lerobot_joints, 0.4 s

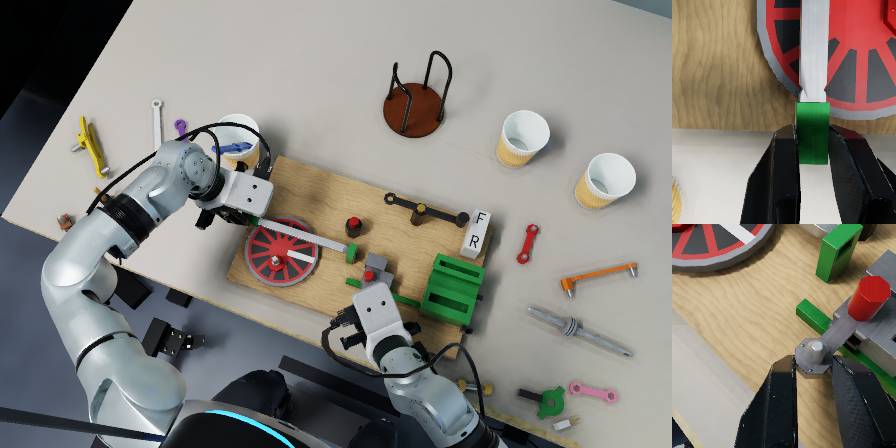R joints -30 -46 38 -37 63 56 -22, 246 -6 57, 50 59 -63, 76 -64 1, 16. L joints -52 66 -46 16 -12 13 -71, 294 208 55, 7 -39 -92, -99 -13 -2, 15. Camera 61 -52 944, 30 14 -94, 43 -90 0
{"right_j1.pos": -29.6, "right_j2.pos": -45.8, "right_j3.pos": 38.1, "right_j4.pos": -37.0, "right_j5.pos": 62.7, "right_j6.pos": 56.2, "right_j7.pos": -22.1, "right_grip.pos": 19, "left_j1.pos": -51.6, "left_j2.pos": 65.5, "left_j3.pos": -45.8, "left_j4.pos": 15.5, "left_j5.pos": -12.1, "left_j6.pos": 13.4, "left_j7.pos": -71.2, "left_grip.pos": 18}

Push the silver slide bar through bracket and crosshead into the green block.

{"right_j1.pos": -29.6, "right_j2.pos": -45.8, "right_j3.pos": 38.1, "right_j4.pos": -37.0, "right_j5.pos": 62.7, "right_j6.pos": 56.2, "right_j7.pos": -22.1, "right_grip.pos": 0, "left_j1.pos": -52.5, "left_j2.pos": 64.2, "left_j3.pos": -46.5, "left_j4.pos": 12.5, "left_j5.pos": -11.5, "left_j6.pos": 17.2, "left_j7.pos": -70.3, "left_grip.pos": 0}
